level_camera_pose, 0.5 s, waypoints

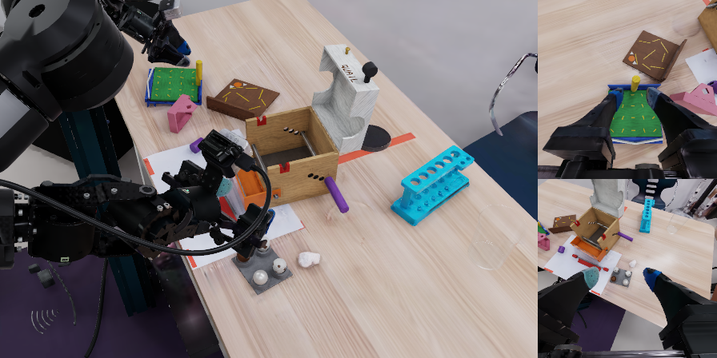R -27 552 479, 53 58 62, 76 1 -65, 69. L -179 688 1015, 75 66 3, 4 0 -100, 35. Camera 771, 0 73 69, 100 0 0
R493638370553558562576501435069 L455672504575566503504500400035

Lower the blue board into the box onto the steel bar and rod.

R493638370553558562576501435070 L460676503575566505506500400036
